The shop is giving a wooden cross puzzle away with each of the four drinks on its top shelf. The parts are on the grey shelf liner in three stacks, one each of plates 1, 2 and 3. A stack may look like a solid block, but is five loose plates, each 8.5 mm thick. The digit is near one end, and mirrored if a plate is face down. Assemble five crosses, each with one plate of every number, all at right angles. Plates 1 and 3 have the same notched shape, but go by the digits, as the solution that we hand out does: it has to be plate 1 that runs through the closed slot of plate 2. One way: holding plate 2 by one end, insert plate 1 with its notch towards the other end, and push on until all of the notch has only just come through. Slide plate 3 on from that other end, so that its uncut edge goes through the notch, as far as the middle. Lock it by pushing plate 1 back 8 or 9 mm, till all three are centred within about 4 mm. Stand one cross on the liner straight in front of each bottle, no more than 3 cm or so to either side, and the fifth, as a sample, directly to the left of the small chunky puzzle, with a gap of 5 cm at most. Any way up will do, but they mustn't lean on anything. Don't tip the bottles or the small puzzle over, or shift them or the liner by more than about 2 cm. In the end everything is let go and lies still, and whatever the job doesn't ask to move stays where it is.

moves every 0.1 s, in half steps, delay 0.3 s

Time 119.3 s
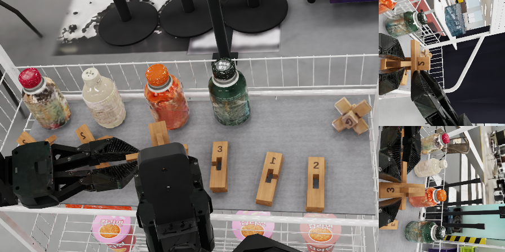C552 R465644345478542588597511519024e541616229 L456647348596520519516515402008e350603270

R497504496497498506490
R500504500493498507490
R498504498495498505490
hold
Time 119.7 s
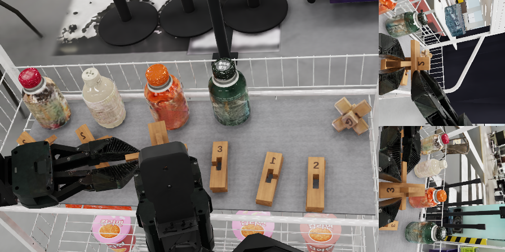C552 R465644345477542588597513519024e541616229 L455647348596520519516515402008e350602270

hold
hold
hold
R498508500
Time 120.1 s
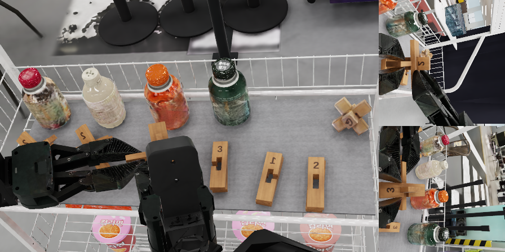C552 R465645345475544586597516520024e541615229 L455647348596520519516515402008e350603270

R496512501498498502490
R496512501
R496512501
R494514501
R494516501
R496510501
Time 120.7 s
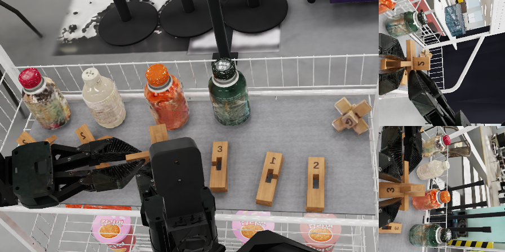C552 R464646346474544586596517520024e541615229 L456647348596520519516515402008e350603270

R498508500502500500490
R492504499
R487504496
R483500494500500500490
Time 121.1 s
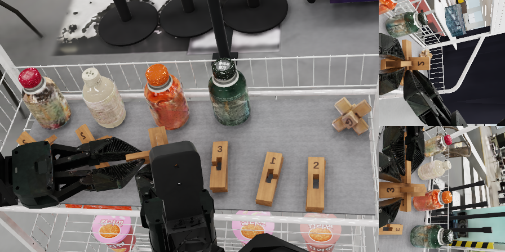C552 R464648346474543586596517521024e540616229 L455647348596520520517515403008e350603270

R483500492
R489500493502500502490
R497500496504500501490
hold
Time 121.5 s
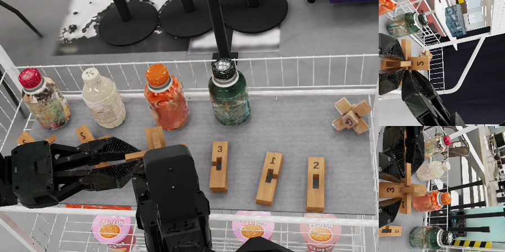C552 R462648346475543587597517520024e539617229 L455647348596520520517515403008e350602270

hold
hold
hold
hold
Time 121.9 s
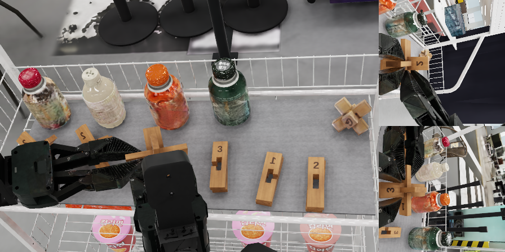C552 R462648346475541588596517520024e539617228 L455647348596520519516515403008e350603270

L500502500502500500521
L500502500502500500521
L500502500500500500517
R505496505 L496506501498498502507
R505494505 L498504498
R505494505 L498504498
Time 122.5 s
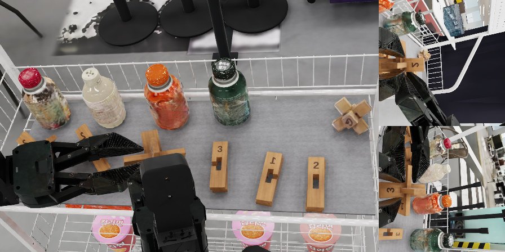C552 R461649345474541587596517521024e539617228 L456646348596519519516516403022e351603270

R505494505 L498504498
R503496504 L498504498
R503496504 L496504499
L494502499
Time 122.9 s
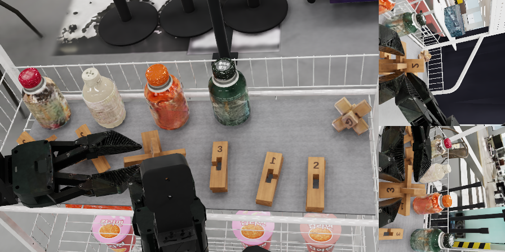C552 R461649345474541587596517521024e539617228 L456646348596520520517515403026e350602270

L492498499
R498504498 L490494501
R519508504498492486490 L490494503
R540510509494484473490 L490494503
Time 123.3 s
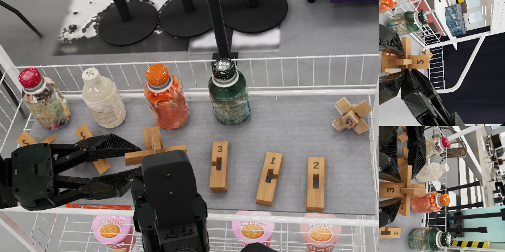C552 R462648346474541588596517520024e539617229 L455647347596520519517515403026e350602270

R555504517496482466490 L488492504
R549498520496480468490 L488492504
R549504518496480468490 L490492503
R553504519496482468490 L490492503
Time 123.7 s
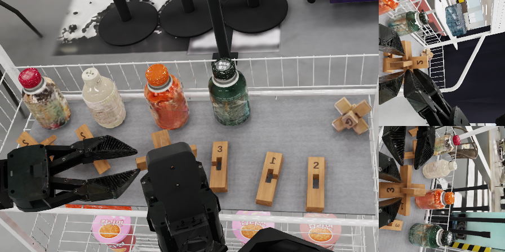C552 R466650346473546584596506527024e543613232 L454647347596521519516515402027e349602269

R553508519496482466490 L488492504
R553506521496482466490 L489492506
R553506523494482467490 L489492506
R556506527494482467490 L488492504
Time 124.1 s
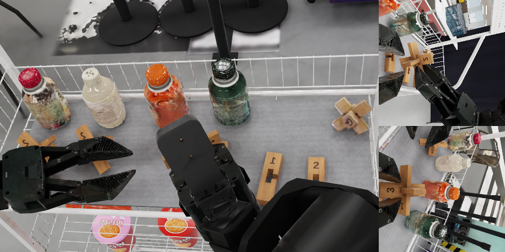C552 R476651350473555579590486541024e550604239 L452647346596521519516515402027e348601269

R557506531496482466490 L488492504
R559508533496482466490 L490492503
R557508533496482468490 L488492504
R559508537496482468490e500464534 L488492504
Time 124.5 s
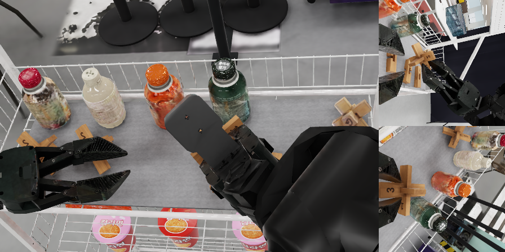C552 R486652354476565572578468554024e554596246 L450647346596521519516515402027e346601268

R562510538494482467490 L488492504
R558510541494484467490 L488490504
R558508543496482466490 L486492504
R558508543494482467490 L486492502
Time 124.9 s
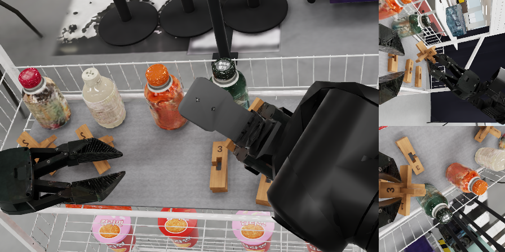C552 R497654361482572567560454566024e554587254 L449646346596521519516515402027e345600267

R560510543494484467490 L486492502
R556508541496484468490 L486490504
R537508523498492482490 L491492505
R528518514498496488490 L490492503
